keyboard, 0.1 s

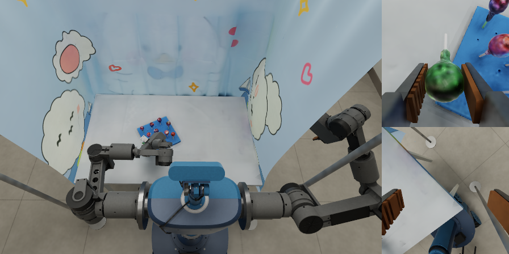R 520 847 475, -1 95 30, 71 22 -67, 68. L -227 1129 548, -46 80 39, 60 -4 80, 26. Camera 1229, 2 86 50, 100 -2 0

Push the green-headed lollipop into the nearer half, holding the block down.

L> d1 f1 k2 q1 l3 x16
